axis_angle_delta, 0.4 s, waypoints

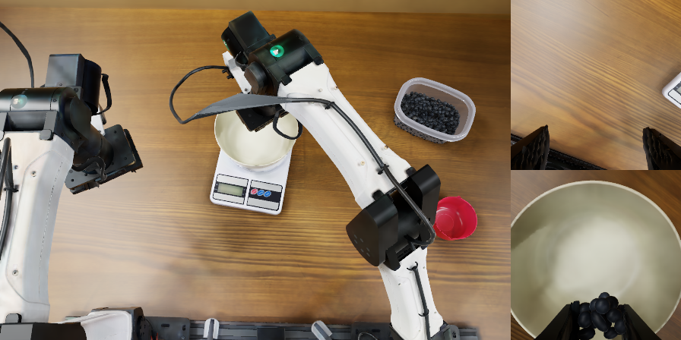R 399 29 160, 17 11 -98, 57 -82 1, 21. L 262 269 213, 6 3 -100, 43 -90 -1, 60. Camera 53 28 862, 32 1 -95, 2 -100 0

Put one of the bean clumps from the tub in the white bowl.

right position: 0.8 3.3 -8.6; rotation: -0.52 0.83 0.22 3.5; gripper: 1.9
left position: 0.0 0.0 0.0; gripper: 6.0
